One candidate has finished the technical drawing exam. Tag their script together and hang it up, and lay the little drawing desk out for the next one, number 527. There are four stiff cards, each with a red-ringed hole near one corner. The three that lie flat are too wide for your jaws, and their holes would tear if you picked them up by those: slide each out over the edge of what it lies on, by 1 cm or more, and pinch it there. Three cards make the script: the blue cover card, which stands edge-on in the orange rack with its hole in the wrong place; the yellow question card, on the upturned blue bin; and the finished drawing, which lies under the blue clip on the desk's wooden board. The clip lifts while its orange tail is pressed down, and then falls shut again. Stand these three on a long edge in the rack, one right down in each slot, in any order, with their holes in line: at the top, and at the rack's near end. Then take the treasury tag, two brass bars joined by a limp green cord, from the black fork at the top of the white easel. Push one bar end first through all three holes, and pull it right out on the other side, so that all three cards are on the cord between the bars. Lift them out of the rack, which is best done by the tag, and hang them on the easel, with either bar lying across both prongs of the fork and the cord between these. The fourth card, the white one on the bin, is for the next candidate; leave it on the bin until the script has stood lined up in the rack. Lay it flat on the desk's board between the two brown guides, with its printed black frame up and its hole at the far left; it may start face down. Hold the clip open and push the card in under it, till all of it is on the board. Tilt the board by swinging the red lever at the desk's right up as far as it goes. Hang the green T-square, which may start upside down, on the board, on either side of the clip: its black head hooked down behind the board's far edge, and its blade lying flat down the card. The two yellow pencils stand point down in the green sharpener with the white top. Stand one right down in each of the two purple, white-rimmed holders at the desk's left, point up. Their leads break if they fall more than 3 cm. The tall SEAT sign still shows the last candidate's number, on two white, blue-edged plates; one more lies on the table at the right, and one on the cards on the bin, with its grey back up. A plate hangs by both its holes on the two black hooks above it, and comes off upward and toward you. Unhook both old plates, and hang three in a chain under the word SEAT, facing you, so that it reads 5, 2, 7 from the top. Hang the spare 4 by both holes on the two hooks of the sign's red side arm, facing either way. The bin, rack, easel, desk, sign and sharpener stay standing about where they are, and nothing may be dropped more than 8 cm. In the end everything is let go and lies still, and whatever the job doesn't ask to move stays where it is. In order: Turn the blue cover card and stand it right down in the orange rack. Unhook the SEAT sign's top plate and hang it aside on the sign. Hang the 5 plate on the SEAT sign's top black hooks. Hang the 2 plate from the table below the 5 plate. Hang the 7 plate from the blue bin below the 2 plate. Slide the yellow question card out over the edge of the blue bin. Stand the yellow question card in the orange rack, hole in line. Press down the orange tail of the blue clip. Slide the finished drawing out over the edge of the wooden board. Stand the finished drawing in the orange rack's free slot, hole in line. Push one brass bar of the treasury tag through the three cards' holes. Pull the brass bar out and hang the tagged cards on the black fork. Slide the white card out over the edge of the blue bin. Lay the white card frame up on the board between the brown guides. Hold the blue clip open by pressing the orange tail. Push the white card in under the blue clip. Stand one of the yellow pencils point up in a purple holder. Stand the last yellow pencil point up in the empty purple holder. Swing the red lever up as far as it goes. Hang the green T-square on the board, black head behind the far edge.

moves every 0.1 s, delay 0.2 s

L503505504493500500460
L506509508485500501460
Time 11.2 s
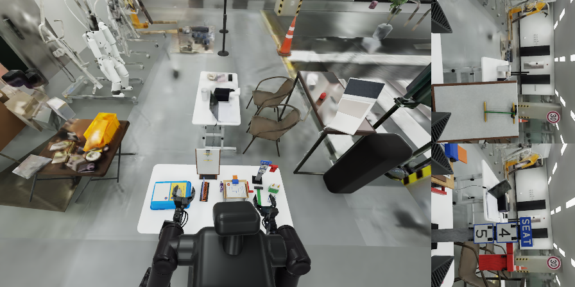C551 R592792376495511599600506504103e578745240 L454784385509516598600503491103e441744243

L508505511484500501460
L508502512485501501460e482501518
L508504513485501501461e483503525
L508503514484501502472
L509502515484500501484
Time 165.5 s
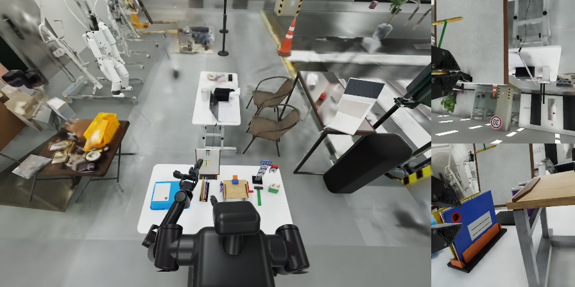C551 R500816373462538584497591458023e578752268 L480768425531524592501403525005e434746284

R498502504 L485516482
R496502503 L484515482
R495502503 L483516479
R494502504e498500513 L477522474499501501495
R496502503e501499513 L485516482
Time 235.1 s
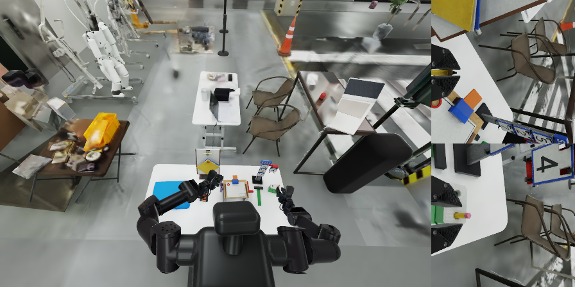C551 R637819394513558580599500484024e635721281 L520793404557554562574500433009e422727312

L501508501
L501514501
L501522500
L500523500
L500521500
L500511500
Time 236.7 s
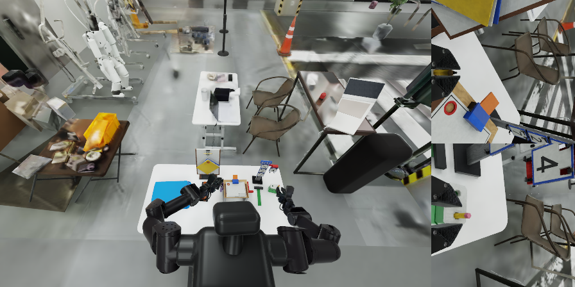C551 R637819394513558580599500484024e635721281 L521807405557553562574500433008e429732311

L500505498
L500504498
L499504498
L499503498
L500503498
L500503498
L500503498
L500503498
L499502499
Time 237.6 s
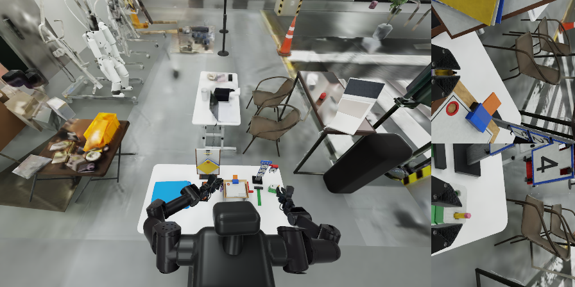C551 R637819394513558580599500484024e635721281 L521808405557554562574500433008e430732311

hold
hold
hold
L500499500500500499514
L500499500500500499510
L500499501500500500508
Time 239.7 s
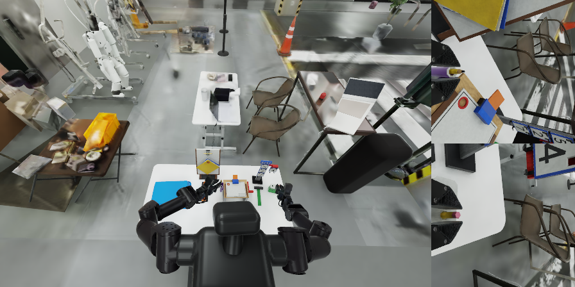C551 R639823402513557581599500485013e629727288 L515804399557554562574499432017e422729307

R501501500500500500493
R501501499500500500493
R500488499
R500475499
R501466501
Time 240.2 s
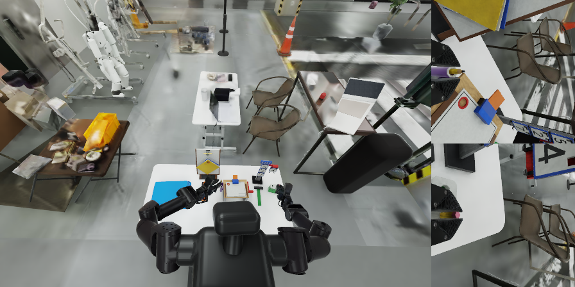C551 R639823402513557581599500484008e630726287 L515805399557554562574499433017e422729307

R501466501
R501466500
R501467500
R501467500
R501467500
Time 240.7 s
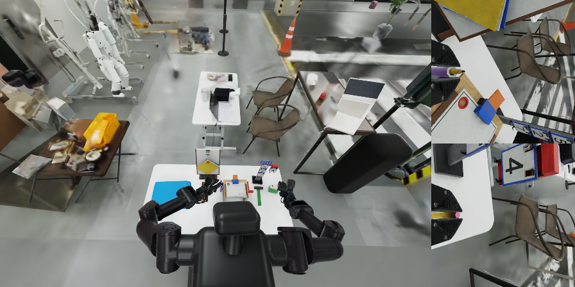C551 R638808402513557581599500484008e638716284 L515805399557554562574499433017e422729307

R487476495499501506493
R474484491499503512493
R474492491499502511493e503497491
R475493491499502510493e502499492 L502488491499498495508
R474493490499503511493 L504476482498496490508
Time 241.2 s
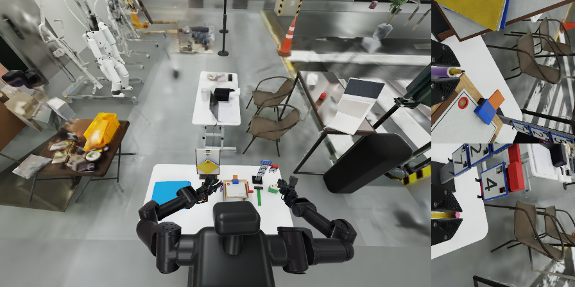C551 R631795400508559580598512482008e644707281 L515805399557554562574499433017e421729306

R471493490498502511493 L505473479497495490507
R472491490498503512493 L502486488488488483500
R469489490499504514493 L501495496479481474500
R473492491499503511493 L499501500481483478500
R473493491499502511493 L500502500481483478500
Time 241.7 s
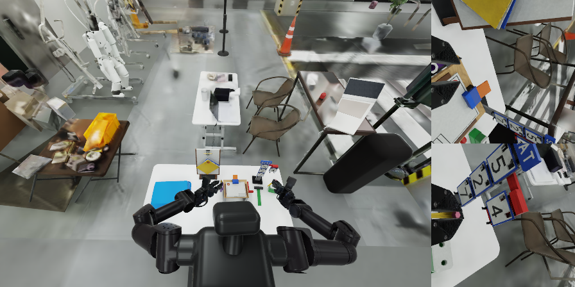C551 R616791396499561579591533475008e645706278 L517796392560550563580466451025e418730301

R470490491499503513493 L499501501477479473500e510516482
R474492491499502511493 L499501500481482478500e509515483
R473492491499503511493 L499502499480482478500
R470490490499504513493 L500501499477480473500
R472492491499502511493 L500500500481483478500
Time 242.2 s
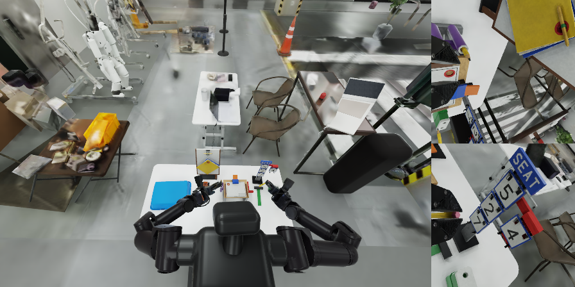C551 R603787393492561578583548471008e645706277 L517796392560550563569428491025e420735294

R473493491498502511493 L500501499480483478500
R469490491497503513493 L501499501477479473500
R472491492498503511493e496510493 L501500500481482478500e518515482
R474492492497503510493e495512493 L503489490490490486500
R472493490496503511493 L504476482495495488500
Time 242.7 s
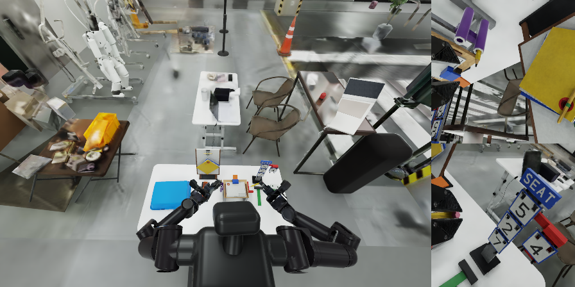C551 R589783389483561577569563466008e644708275 L517796392560550563528414542025e425741287

R471491491496503512493 L505474479496497489500
R472491492496503512493 L503475479496496490500
R471491492496503512493 L504473478496496490500
R472491492496503511493 L504474478497496490500
R471491491496503511493 L504474479497496490500
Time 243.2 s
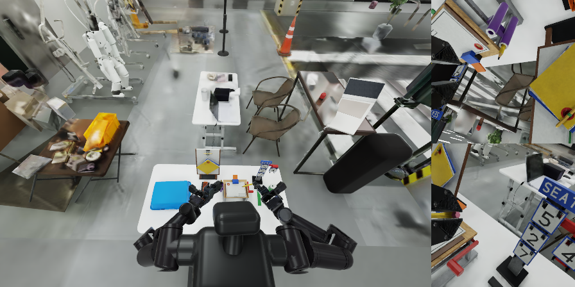C551 R575779385475562575554573458008e642713273 L519784384564543564505415553025e425742276

R470490491496503512493 L504473477496496489500
R471491491496503511493 L504474478496496490500
R471490492495504512493 L502486487498498494500e504501483
R470490491495503512493 L501497496e505502492
R472491492496503511493 L499502500
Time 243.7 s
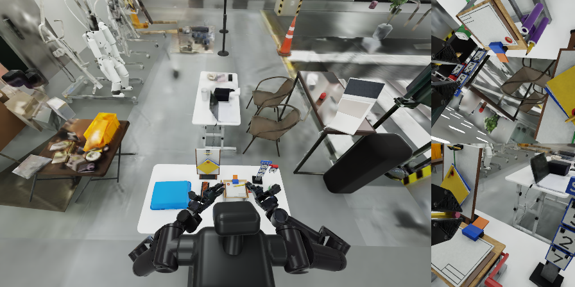C551 R561774381467561572536579450008e637720272 L521770374567536565487419557025e423741266

R484495496498502506493e490513494 L499502501
R487496496498501505493
R488496496498502506493
R487496496498502506493
R489497497498501505493
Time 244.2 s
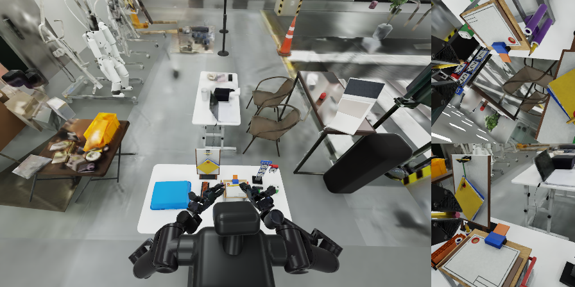C551 R550771379460559570522580445008e632727271 L521770373567535565486420558025e424742264

R491498497499501504493
R493498498499501503493
R493498497499501503493
R493498497499501503493
R493498497499501503493
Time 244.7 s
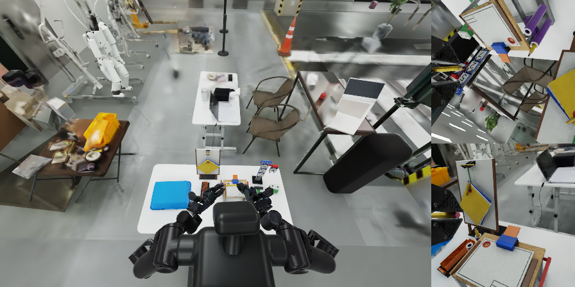C551 R546769378458558570516581443008e629729270 L521770373567536565486420558025e424742264

R495499498
R498500499
hold
hold
hold
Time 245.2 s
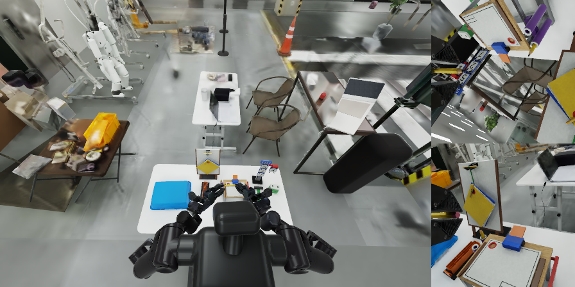C551 R543769377457557570513580442008e628731270 L521770374567536565486420558025e424742264

L503502503
L506504505500500501500
L507504505
L506503504
L505504504
L506504504
L506504504500501501500
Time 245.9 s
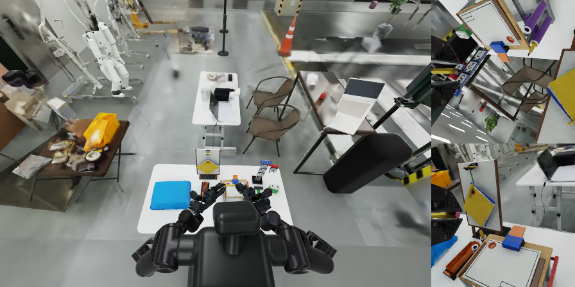C551 R543769377457557570513580442008e628731269 L523772376566536565487419558025e427743266

L504502503
L503501502
L502500501500500500474
L502500499499500500474
L501500499499500500482
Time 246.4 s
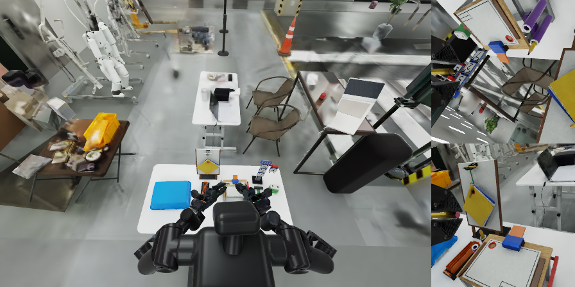C551 R543769377457557570513580442008e628731269 L524773378566537565488419558022e428744268

L501500500500500499492
L501500500500500499492
L501500499500500500492
hold
hold
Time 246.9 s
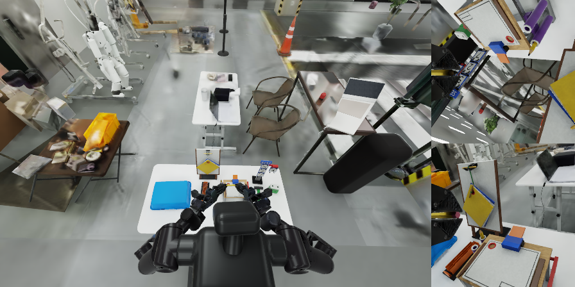C551 R543769377457557570513581442008e628731269 L525773378566537565488419558008e428744268

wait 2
R500500500499500500517
R500500500499500500517
R500500501500500500514
R500499501501500500506
hold
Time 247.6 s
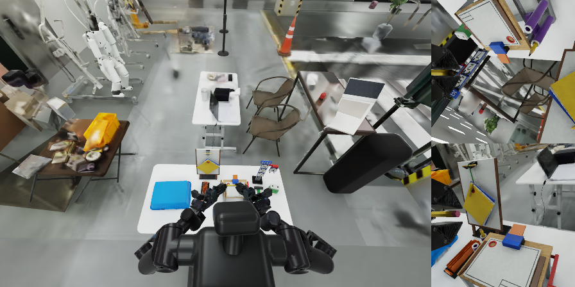C551 R543769377457558569513580441020e628731269 L525773377567537565488420558008e428744268

hold
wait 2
R511498490501501500505
R522495480502502499505
R518500483
R515516492501503499500 L499500500510506511492
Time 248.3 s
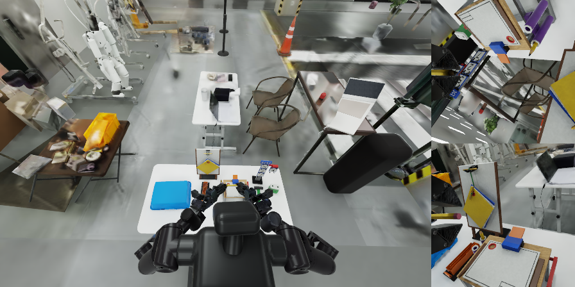C551 R546767375457556571512581443025e629729268 L525773377566537565488419558008e428744269

R519526500503505499500 L500500500521512522492
R522534498502505498500 L499502501523514524492
R521533498503505498500 L499502500522514524492
R521534497503505499500 L498502501524514526492
R519533497502505499500 L499501500523513524492
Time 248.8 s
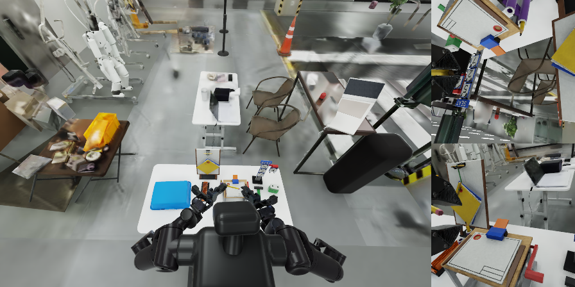C551 R556777373464552578510585448027e632726260 L525773377567536565524407528008e422741274

R520533497502506499500e490508486 L499502500522513524492
R520532499503506499500e488510486 L500502500523514526492
R520533498503506499500 L499501501523513525492
R521532499504506499500 L499500501523513524492
R521533499503505499500 L499501501523514525492
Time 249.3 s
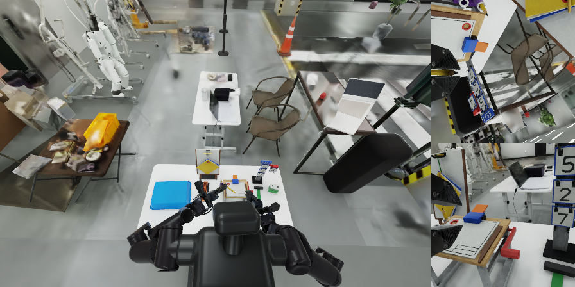C551 R565791372472548583507587452027e629728256 L525773377567537565560422482008e416736281

R519532498502505499500 L499501501522513524492
R519531501503506499500 L498500502523513524492e494492510
R518532503504506499500 L500499500524514525492
R518530504504506499500 L500499501522513524492
R511525515504506499500 L496505512509507517492
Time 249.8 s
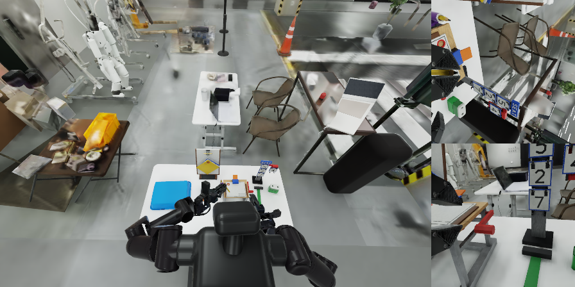C551 R576808372482542589505591459027e621734254 L525773377566537565574477437008e413731288

R505522527505507499500 L491512525498501512492
R501516530506506499500e468523516 L490510530497499509492
R500508518503503500500 L492507528498499507492
R501501506 L494508522498499506492
R502499502 L495507518498499505492
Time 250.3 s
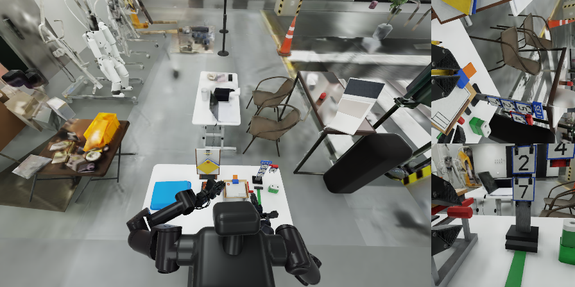C551 R579817380491536593503593464027e611742258 L522779385561548563573496432008e414729296

L496506515498499504492
L496504512498499503492
L498504508
L499505505
L499507502
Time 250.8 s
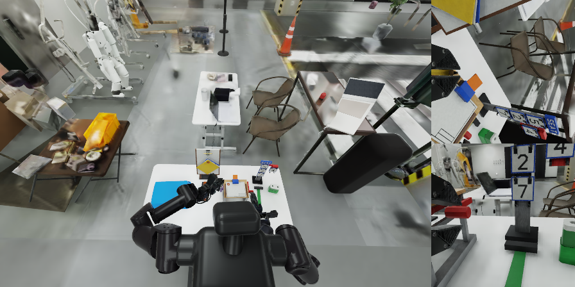C551 R579818381491536593503593465027e610743259 L520783392557555562574500433008e417729301

L500508500
L500509500
L500508499
L500504499
L500502500
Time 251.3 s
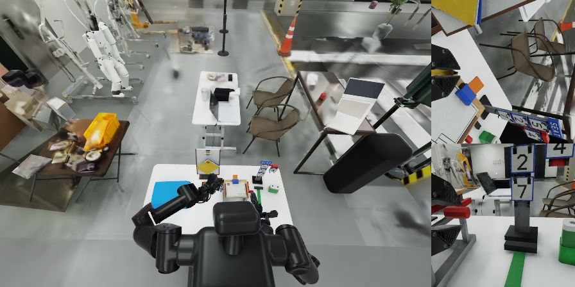C551 R579818381491535593503593465027e610743259 L520786393556555562574500433008e418730302

hold
hold
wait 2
L500503501
L500506502
L500508501
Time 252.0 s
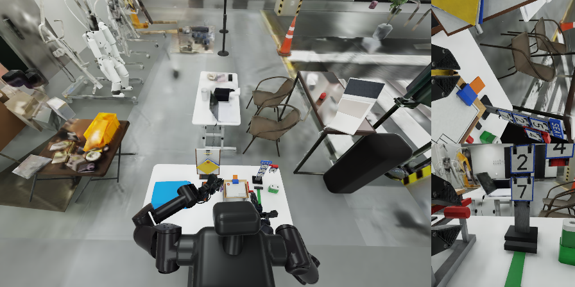C551 R579818381491535593503594465027e610743259 L520787393556555562574500433008e418730301

L500509500
L500506499
L500505499
L500505500
L500508500
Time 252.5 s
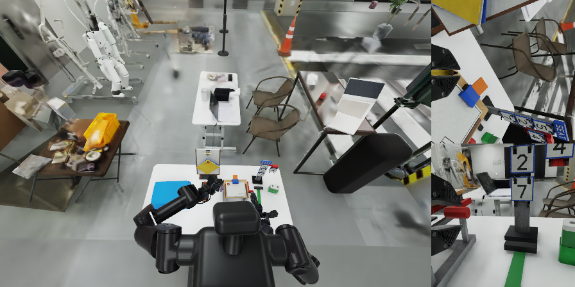C551 R579818381491535593503594465027e610743259 L520790394556555562574500433008e419731301

L500509499
L499507499
L499504499
L499502499
L499502499
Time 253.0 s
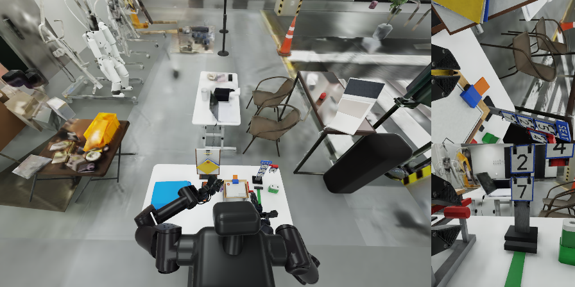C551 R579818381491535593503594465027e610743259 L520792394557554562574500433008e420732301

L499502499
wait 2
L500508500
L500515501
L500522500
L500522500
L500520500
L500510501
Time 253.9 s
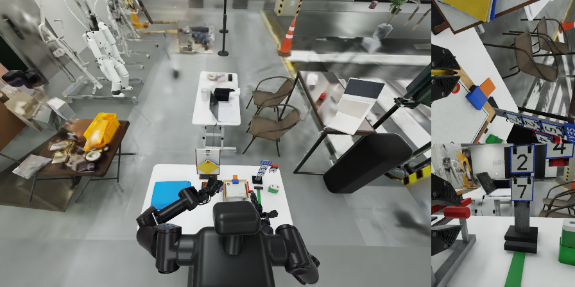C551 R579818381491535593503594465027e610743259 L520798394556555562574500433008e422734301

L500508501
L500509501
L500510500
L500508500
L500507501
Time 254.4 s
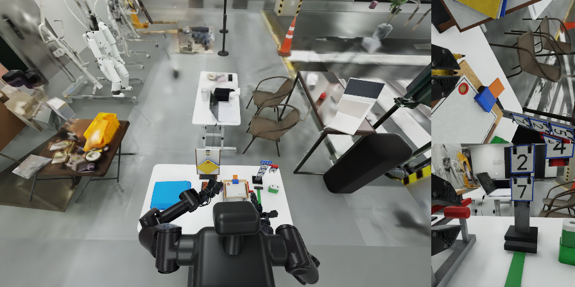C551 R579818381491535593503594465027e610743259 L520804394556555562574500433009e425736300

L500504501
L500504501
L500505501
L500505500
hold
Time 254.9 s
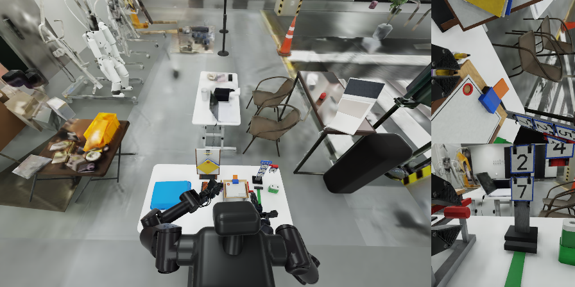C551 R579818381491535593503594465027e610743259 L520808394556555562574500433009e426737300

hold
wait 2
L500499501500500499514
L500499501500500499510
L500499501500500499508
L501498501
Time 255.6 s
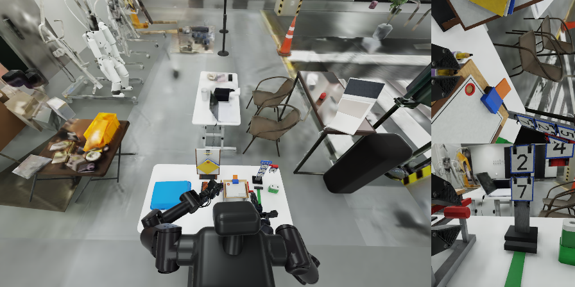C551 R579818381491535593503594465027e610743259 L520809394557555562574499433012e426737300

hold
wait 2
R499502510 L492492491
R499504520500501500500 L484484481
R498502519 L483487482
R497499517498501500500 L491495491489488487500
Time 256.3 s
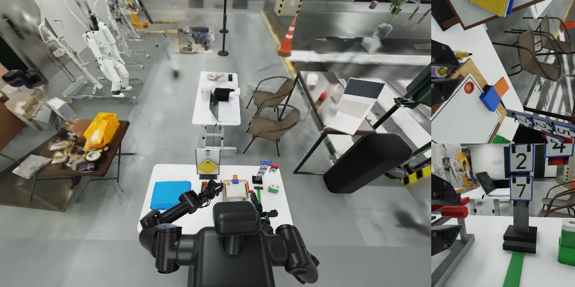C551 R580818383492536593503593465027e610743260 L519806392557554562574498433017e425737298

R497498517495501499500 L498499497477477473500
R498487514491500499500 L500500499473473468500
R497479508488500499500 L498502500472472468500
R499477506490500499500 L509499490482481478500
R499479507493499499500 L521495480492490488500
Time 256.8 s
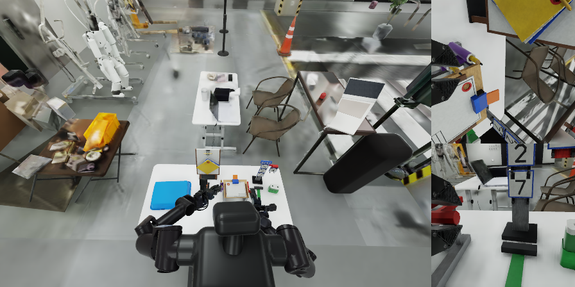C551 R579817390494549587503587451028e610744266 L516803388557554562580446473017e423739289

R500478510494499499500 L531492472494494490500
R500482509497500499500 L520494482496497494500
R500482512497500499500e500500507 L519500482496496493482e514510482
R499483512493500499500 L523503480495494491482e520512478
R499480514494500499500 L529506474493494490488
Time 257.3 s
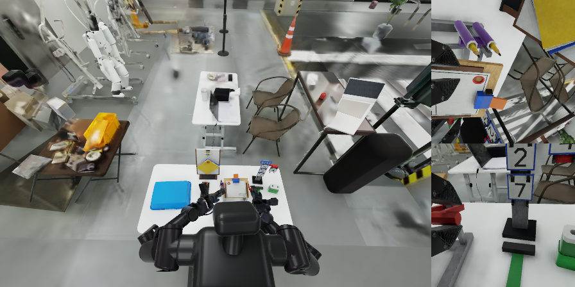C551 R579812391494560580504580440029e614741269 L524801381558552563573433489015e428743281

R499478517495500499500 L525512477494494491500
R499481516493499499500 L524518478494494490500
R499482517493499499500 L525525475493494490500
R499483518494500499500 L523526477493494491500
R499486517494500499500 L523526478494494491500
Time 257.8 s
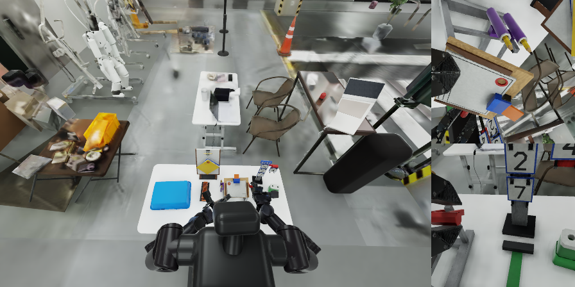C551 R579806396495574567505567426029e615741277 L536807369559548565560420505000e439749271

R499488516494500499500 L522526479494494491500
R499491512497500499500 L516519484495497494500
R499492513496500499500 L508508492498499498500
R499495512492500499500
R498493512495500500500
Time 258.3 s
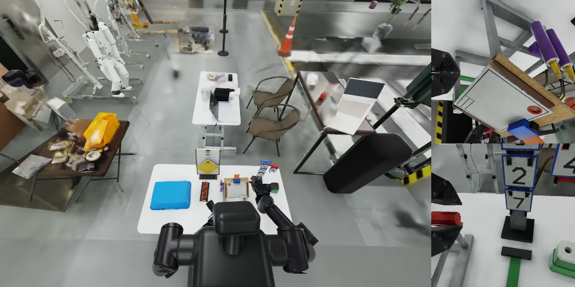C551 R580802401496580560506560420029e614739285 L544817361559547565550415516000e448751265

R498494508 Le497500504
R499491496 Le496500505
R499486491
R501486490
R502492494
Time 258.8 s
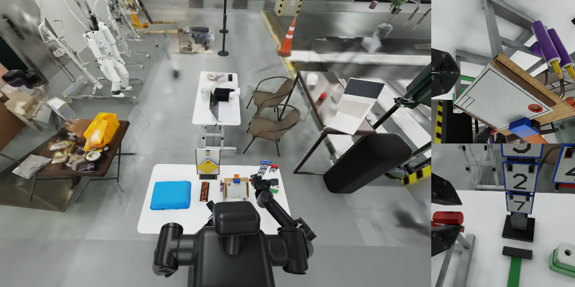C551 R579799403496584555506555417029e614739290 L544817361559547565550415516000e448751266

R502495494
R502494493
R501494494
R501495494 Le495499506
R501495494 Le495499506
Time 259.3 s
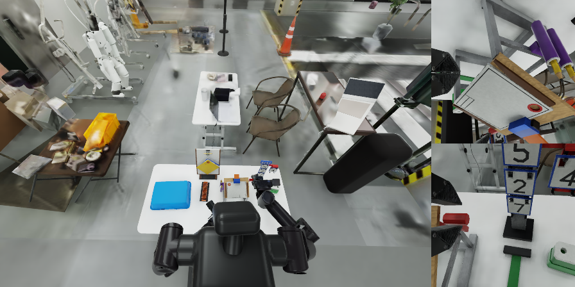C551 R579794400496583555506555417029e616738288 L544817361559547566550415516000e448751266

R502495494
R502496495
R502498497
R501500498e498503496
R501501498e498503496
